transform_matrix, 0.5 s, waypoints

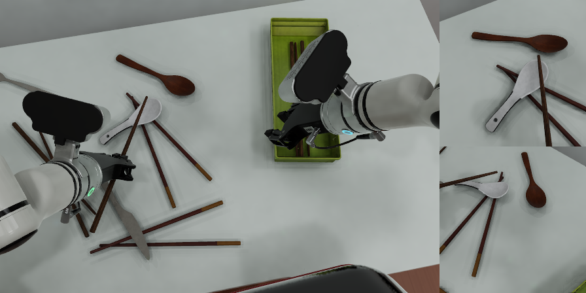R 384 -133 128, 37 33 -87, 67 -74 0, 31. L 403 130 88, 43 -25 -87, -49 -87 0, 6. Camera 110 33 781, 37 -9 -92, -24 -97 0
right matrix: 0.644 0.668 0.373 0.384 0.578 -0.744 0.334 -0.133 0.501 0.001 -0.866 0.128; gripper: 0.031
left matrix: 0.756 -0.491 0.432 0.403 -0.425 -0.871 -0.246 0.130 0.497 0.002 -0.868 0.088; gripper: 0.006

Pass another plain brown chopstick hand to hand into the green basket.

right matrix: 0.267 0.951 0.155 0.361 0.825 -0.309 0.473 -0.097 0.498 0.002 -0.867 0.141; gripper: 0.032
left matrix: 0.401 -0.886 0.232 0.365 -0.767 -0.463 -0.444 0.068 0.501 0.000 -0.865 0.104; gripper: 0.000
